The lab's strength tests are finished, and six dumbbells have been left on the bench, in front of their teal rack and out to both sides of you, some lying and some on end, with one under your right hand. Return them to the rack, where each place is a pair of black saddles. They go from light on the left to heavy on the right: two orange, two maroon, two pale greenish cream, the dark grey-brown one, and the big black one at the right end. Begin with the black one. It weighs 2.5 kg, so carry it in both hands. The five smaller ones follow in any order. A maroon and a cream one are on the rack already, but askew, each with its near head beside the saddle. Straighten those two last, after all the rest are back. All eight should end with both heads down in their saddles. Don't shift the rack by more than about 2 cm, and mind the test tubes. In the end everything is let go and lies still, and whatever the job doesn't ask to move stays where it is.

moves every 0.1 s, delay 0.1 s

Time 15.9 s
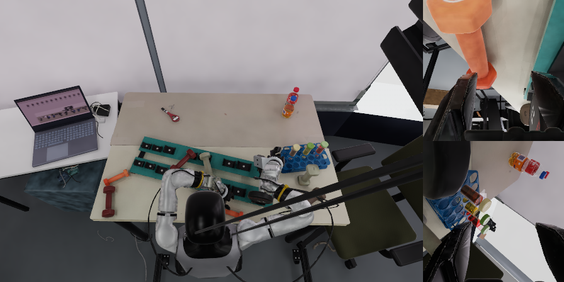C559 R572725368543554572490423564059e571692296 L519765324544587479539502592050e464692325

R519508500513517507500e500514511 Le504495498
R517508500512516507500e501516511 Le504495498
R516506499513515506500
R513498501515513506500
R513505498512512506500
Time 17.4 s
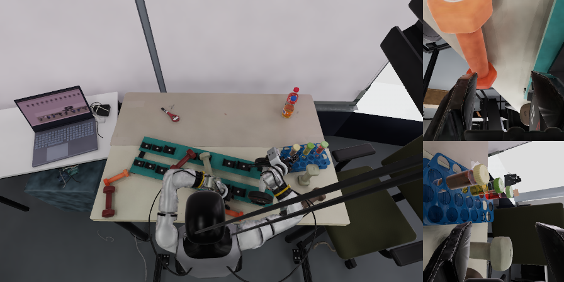C559 R588732365569537563549413497059e570715301 L519765323544587479539502592050e465691325

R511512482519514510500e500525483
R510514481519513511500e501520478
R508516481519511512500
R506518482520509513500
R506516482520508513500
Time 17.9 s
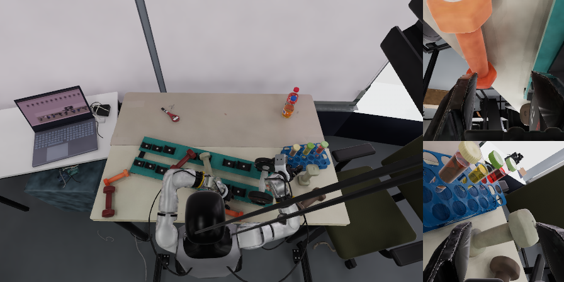C559 R593739358574536557562429465059e570726294 L519764324544587479539502592050e465691325

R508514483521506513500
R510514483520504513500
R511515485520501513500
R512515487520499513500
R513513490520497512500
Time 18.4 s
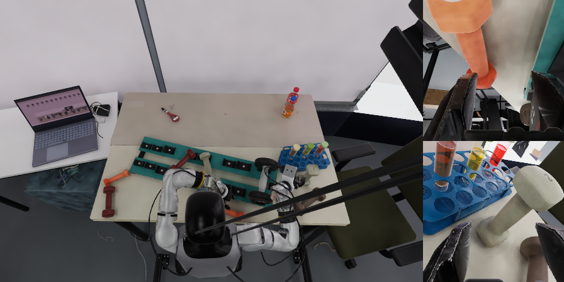C559 R598748351569539561572461443059e568734281 L519764324544587479539502592050e465691325

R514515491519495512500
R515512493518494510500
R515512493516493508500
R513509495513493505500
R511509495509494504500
